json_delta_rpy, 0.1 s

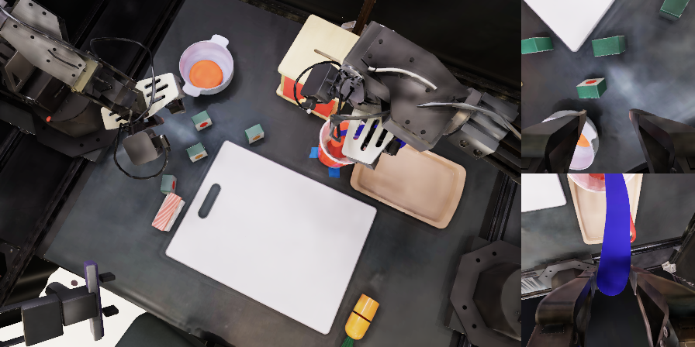R 121 -126 233, 12 -44 -89, 99 -5 16, 32. L 51 260 91, 21 -23 -95, -64 70 -31, 45. Camera -118 -12 717, 21 10 -97, 42 -91 0

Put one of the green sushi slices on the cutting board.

{"right": {"position": {"x": -0.1, "y": -0.4, "z": 11.6}, "rotation": {"roll": 0.3, "pitch": 0.2, "yaw": -0.3}, "grip": 0.32}, "left": {"position": {"x": -11.6, "y": -2.2, "z": -2.3}, "rotation": {"roll": 1.6, "pitch": 2.0, "yaw": -3.0}, "grip": 0.88}}
